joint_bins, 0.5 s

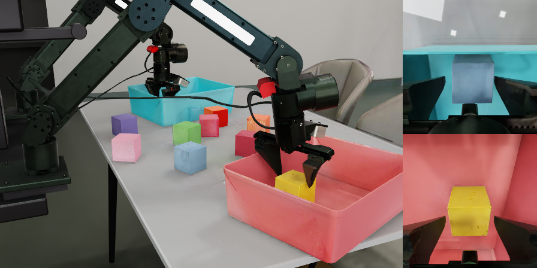R joints -21 134 102 -45 -9 -40, 464 -416 67, 23 9 -97, -32 95 1, 74. L joints 9 135 102 -57 -2 -5, 435 314 58, -2 0 -100, -21 98 0, 74. Camera -32 -1060 415, 39 87 -31, 91 -41 0

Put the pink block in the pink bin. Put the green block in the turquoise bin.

131 83 102 109 125 125 200 121 114 143 99 127 120 194
